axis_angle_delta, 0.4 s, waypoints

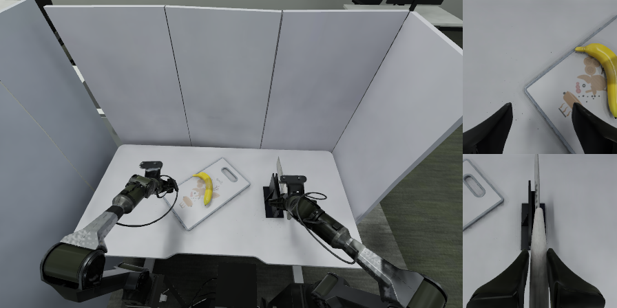R 262 -191 223, 60 -2 -80, 3 -100 4, 19. L 320 286 167, 53 6 -85, 9 -100 -1, 65. Camera -127 -16 912, 65 4 -76, 7 -100 0

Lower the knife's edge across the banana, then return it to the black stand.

right position: 0.3 0.1 -0.9; rotation: 0.69 -0.72 -0.06 2.5; gripper: 0.0
left position: 0.0 -0.1 0.0; rotation: 0.60 0.77 0.22 0.3; gripper: 6.5
